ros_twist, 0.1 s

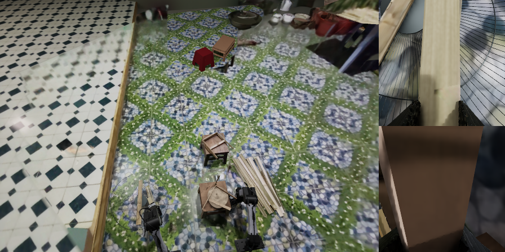R 330 -242 84, -10 79 -60, -2 -60 -80, 35. L 365 413 156, 53 24 -81, 35 -93 -5, 33. Camera -8 147 1897, 59 -9 -81, -14 -99 0

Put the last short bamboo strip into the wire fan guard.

right_twist: {linear: {x: 0.000, y: 0.000, z: 0.000}, angular: {x: 0.00, y: 0.00, z: 0.00}}
right_gripper: {position: 0.000}
left_twist: {linear: {x: 0.052, y: 0.067, z: -0.004}, angular: {x: -0.03, y: -0.07, z: -0.03}}
left_gripper: {position: 0.000}
